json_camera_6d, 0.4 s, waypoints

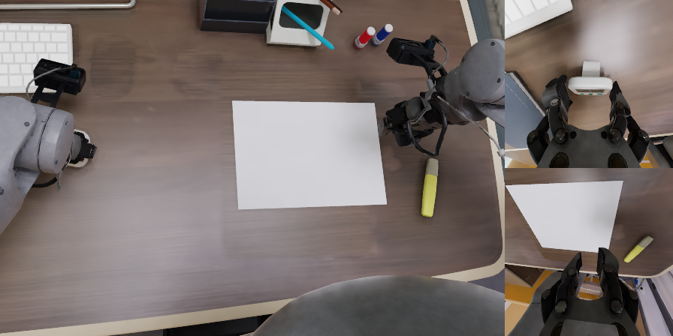R 235 -65 816, -36 21 91, 93 2 36, 28. L -311 -37 800, -17 1 98, 96 21 17, 72. Camera 850, 21 -22 -95
{"right": {"position": [0.235, -0.065, 0.816], "rotation": [-0.057, -0.978, 0.199, 0.931, 0.020, 0.364], "gripper": 0.028}, "left": {"position": [-0.311, -0.037, 0.800], "rotation": [0.210, -0.977, 0.045, 0.962, 0.214, 0.167], "gripper": 0.072}}

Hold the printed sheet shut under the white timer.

{"right": {"position": [0.258, -0.038, 0.928], "rotation": [-0.067, -0.976, 0.208, 0.961, -0.008, 0.276], "gripper": 0.031}, "left": {"position": [-0.311, -0.037, 0.800], "rotation": [0.210, -0.977, 0.045, 0.962, 0.214, 0.167], "gripper": 0.061}}
